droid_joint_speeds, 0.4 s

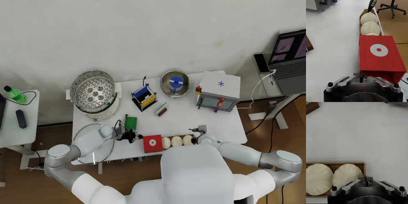R joints -29 26 -42 119 110 -21 60, 363 -233 54, 35 0 -94, -1 -100 0, 3. L joints -11 -40 89 -79 -51 -16 37, 413 103 46, 0 -76 -65, -100 1 0, 3. Camera 14 57 1409, 43 -3 -90, -11 -99 -2

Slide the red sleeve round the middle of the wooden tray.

[0.00, 0.01, 0.00, -0.01, 0.00, 0.00, 0.01, 0.80, 0.02, -0.17, -0.03, -0.08, -0.03, 0.17, -0.17, 1.00]
